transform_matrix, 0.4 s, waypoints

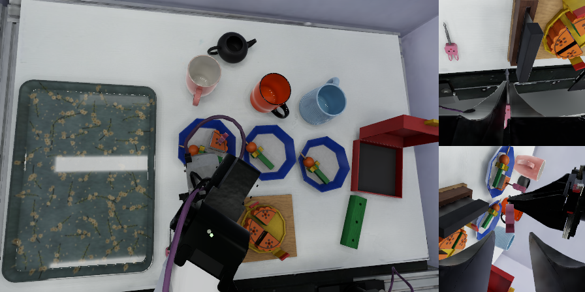R 142 84 173, 84 31 -45, 38 25 89, 38. L 221 97 146, 2 -20 -98, 16 -97 20, 3. Camera 300 200 708, 15 -21 -97, -2 -98 21
right matrix: -0.389 0.380 0.839 0.142 0.917 0.250 0.312 0.084 -0.092 0.891 -0.445 0.173; gripper: 0.038
left matrix: 0.987 0.157 0.019 0.221 0.158 -0.967 -0.199 0.097 -0.013 0.199 -0.980 0.146; gripper: 0.003

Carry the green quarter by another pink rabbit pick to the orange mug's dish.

right matrix: -0.389 0.399 0.830 0.170 0.917 0.250 0.310 0.095 -0.084 0.882 -0.463 0.155; gripper: 0.039
left matrix: 0.988 0.153 0.022 0.222 0.155 -0.967 -0.201 0.097 -0.010 0.202 -0.979 0.146; gripper: 0.000
